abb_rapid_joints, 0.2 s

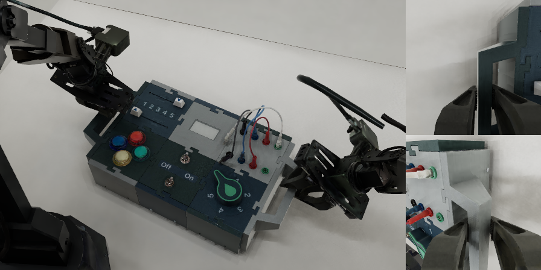R joints 31 29 20 61 38 -20, 327 42 71, -4 63 -77, 3 -77 -63, 21. L joints 27 5 45 -14 28 36, 299 422 77, 23 1 -97, 2 -100 0, 15. Camera -84 -16 795, 49 28 -83, 50 -86 0
T_ROB_R: MoveAbsJ [30.9,28.7,20.0,61.0,38.0,-20.0], vmax, fine, tool0;
T_ROB_R: g_MoveTo 21.4;
T_ROB_L: MoveAbsJ [26.8,5.0,44.7,-14.1,28.0,36.0], vmax, fine, tool0;
T_ROB_L: g_MoveTo 14.5;

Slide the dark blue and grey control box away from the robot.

T_ROB_R: MoveAbsJ [26.3,29.8,15.2,58.1,41.2,-19.6], vmax, fine, tool0;
T_ROB_R: g_MoveTo 0.0;
T_ROB_L: MoveAbsJ [21.6,6.6,40.3,-12.0,28.6,29.8], vmax, fine, tool0;
T_ROB_L: g_MoveTo 12.6;
